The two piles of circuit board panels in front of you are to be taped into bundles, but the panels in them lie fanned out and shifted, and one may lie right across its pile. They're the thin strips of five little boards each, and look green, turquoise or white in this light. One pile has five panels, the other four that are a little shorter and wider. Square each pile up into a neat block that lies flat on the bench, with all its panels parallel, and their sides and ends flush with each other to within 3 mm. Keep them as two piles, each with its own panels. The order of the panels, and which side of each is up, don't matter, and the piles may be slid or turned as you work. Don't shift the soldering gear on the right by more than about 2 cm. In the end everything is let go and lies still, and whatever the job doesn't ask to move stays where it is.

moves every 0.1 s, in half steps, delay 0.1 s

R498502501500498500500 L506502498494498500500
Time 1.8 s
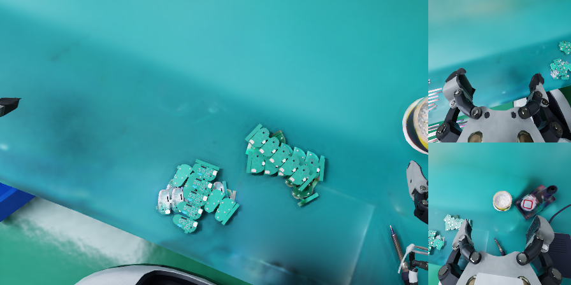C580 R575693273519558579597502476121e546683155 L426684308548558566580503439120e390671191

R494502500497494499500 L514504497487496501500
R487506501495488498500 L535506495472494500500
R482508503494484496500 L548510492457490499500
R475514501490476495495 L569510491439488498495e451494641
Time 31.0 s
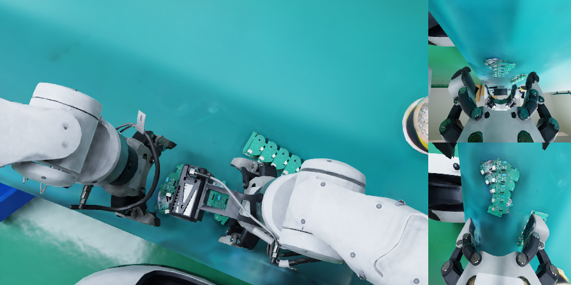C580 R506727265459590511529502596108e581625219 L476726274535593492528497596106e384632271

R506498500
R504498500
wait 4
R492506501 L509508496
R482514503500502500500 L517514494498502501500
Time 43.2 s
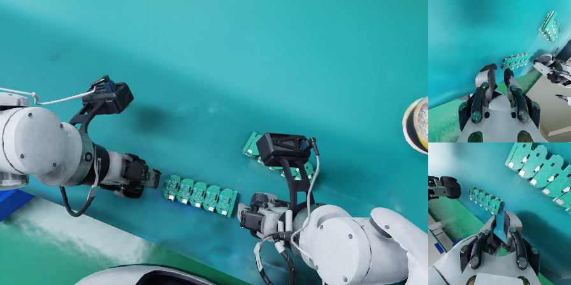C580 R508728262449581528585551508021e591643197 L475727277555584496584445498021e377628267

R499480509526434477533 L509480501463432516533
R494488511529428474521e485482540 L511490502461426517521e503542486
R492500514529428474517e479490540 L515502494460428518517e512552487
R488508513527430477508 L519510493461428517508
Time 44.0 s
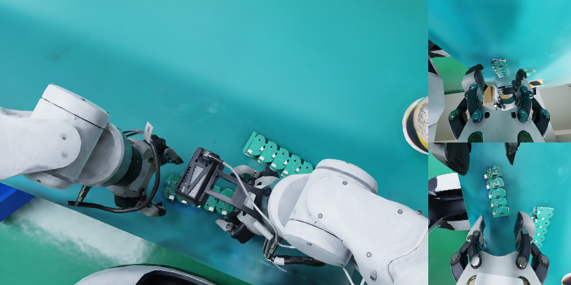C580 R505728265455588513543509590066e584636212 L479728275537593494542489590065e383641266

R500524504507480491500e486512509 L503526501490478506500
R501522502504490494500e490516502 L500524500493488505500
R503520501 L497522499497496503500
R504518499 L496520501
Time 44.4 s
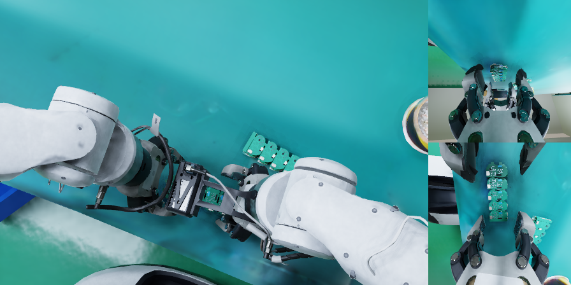C580 R504732266458590512530501595066e581638215 L480732274535593492528498596065e386644266

R506516500499500498491 L494514502501500502491
R506512500499500498491 L494512500500500500491e497510493
R506506500500500500483 L494508500500500500483e497508493
R506504500500500500487 L496506500498500501487
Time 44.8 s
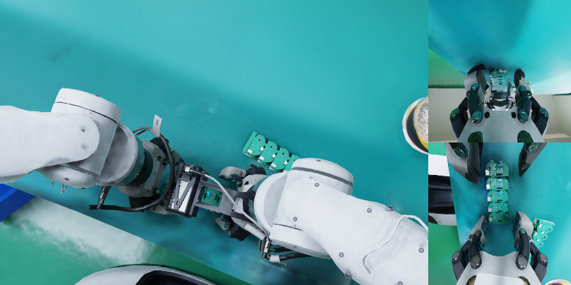C580 R503734267458590512530501596056e580639215 L480734274535593492528497596055e387646265

R508504499499502498488 L496502501501500502488
R508504499499502498493 L494502502501500502493
R507504495 L492502497
R503502490 L492502490
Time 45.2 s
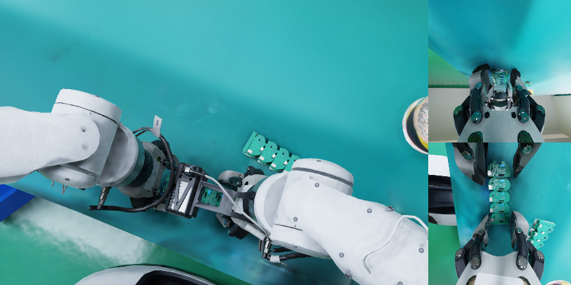C580 R503734266458590512530501595042e580639215 L480734274535593492528498596041e387646265

R499502485 L492502486
R498502484 L492502486
R500500489 L492502490
R502500493 L492502495
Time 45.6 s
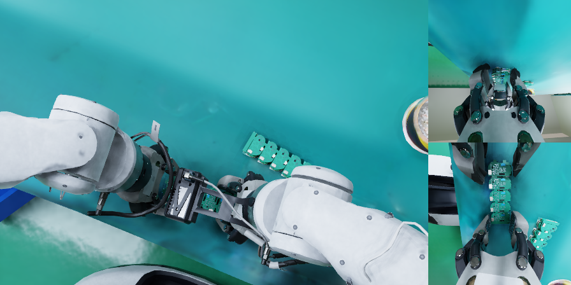C580 R503734265458590512530501595041e581639214 L480734272535593492528497596041e386646264

R503500503 L494502502
R505500509 L497502508
R505500507 L496504506
R501500504 L497504503
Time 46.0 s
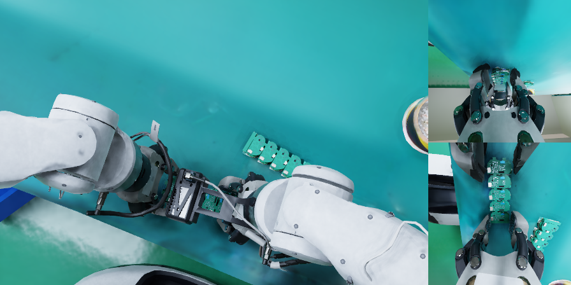C580 R504734264458590511530502595041e581639214 L479734272535593492528498596041e386646264

R501500504500500500491 L496504501500500500491
R501500504500500500491 L496504501500500500491
R501500502500500500493 L496502501501500502493
R501500502500500500493 L496502501501500502494
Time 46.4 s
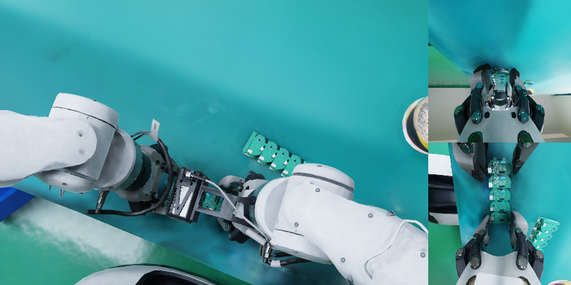C580 R504734265458590511530502595039e581639214 L480734273535593492528498596038e386646264

R501500502500500500493 L496502501500500500494
R501500502500500500504 L496502501500500500504
hold
R503500501500500500490
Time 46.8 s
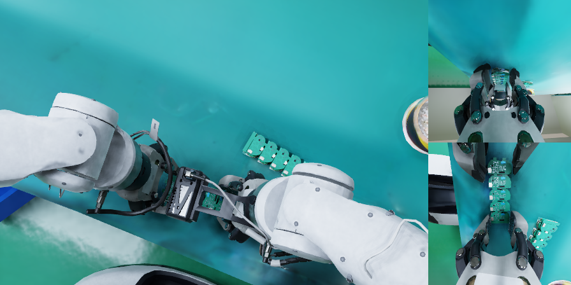C580 R504734265458590511530502595039e580639214 L479734273535593492528498596038e386646264

hold
R502498499500500500514 L497500499500500500514
R500498500500500500506 L497500499500500500506
R500494500500500500513 L499496498500500500512
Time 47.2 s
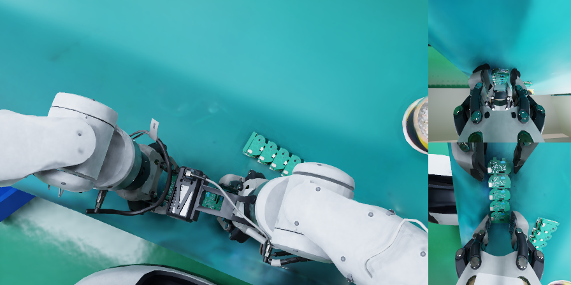C580 R504734265458590511530502595044e581639214 L479734273535593492528498596044e386646264

R500490500500500500508 L504490499500502500508
R500482500500500500517 L504480499500500500517
R502474499500500500512 L503472501499500498512
R505446496502504499508 L491444505499504498508
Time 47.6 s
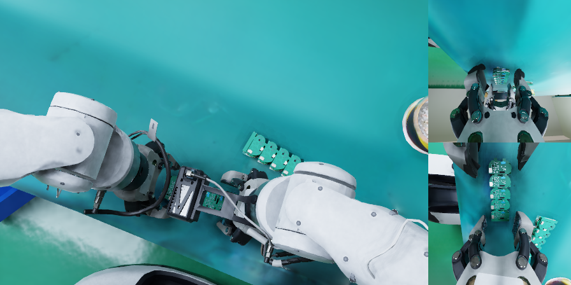C580 R504732265458590511530502595061e582637214 L478733273534594492528498596060e384644264

R509422490502508499500 L481418512500506500500
R517410478501512502500 L460408524503514497500
R527410470501518502500 L441408529503520497500
R529434470502518499500e541486446 L435432531502518499500
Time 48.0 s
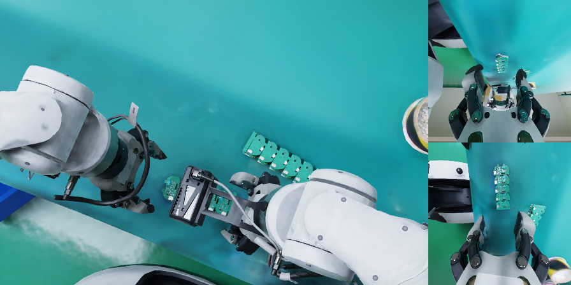C580 R507717261460590514537502593066e588631209 L471718275533594488536499593065e378637264

R522454472503516501500e531498452 L447450529501516497500
R509482479501510502505 L470476516501508497500
R504498488500502500505 L491492510
R500502494
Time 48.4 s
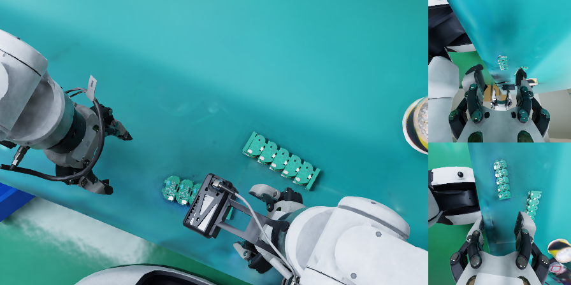C580 R511710257461590519546501589069e593629202 L461710280532594486544498590065e371629262

R499500496 L504498499
L504498499
L504496499
L504496499
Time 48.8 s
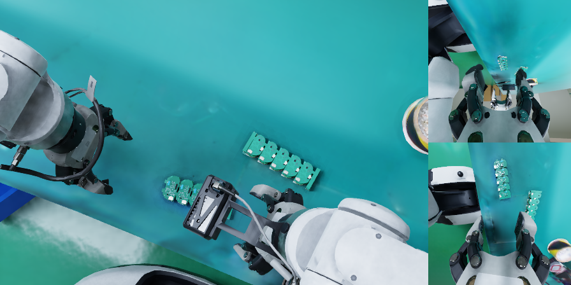C580 R511710257461590519546501589070e593629201 L461710280532594486544498590065e371629262

L504496499
L504496499
hold
hold
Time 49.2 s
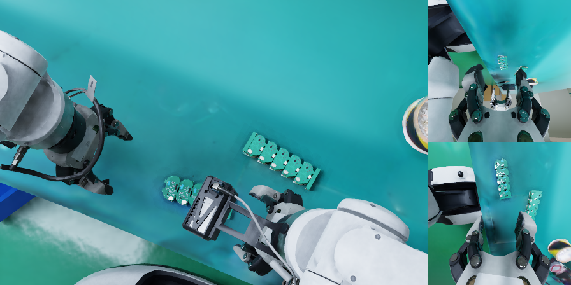C580 R511710256461590519546501589070e593629201 L462710280533594486544498590065e371629262

hold
hold
hold
hold
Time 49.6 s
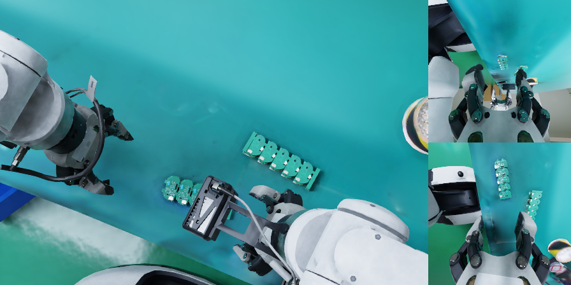C580 R511710256461590519546501589070e593629201 L462710280533594486544498590065e371629262

done
